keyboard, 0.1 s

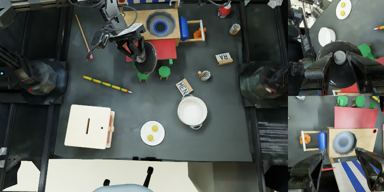R 143 535 428, -19 95 -24, -97 -23 -12, 59. L -22 604 271, 40 65 -64, -68 68 26, 26. Camera 818, -1 97 22, 100 1 0

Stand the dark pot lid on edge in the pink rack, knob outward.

L> a10 f1 w9 i1 e1 l2 x10
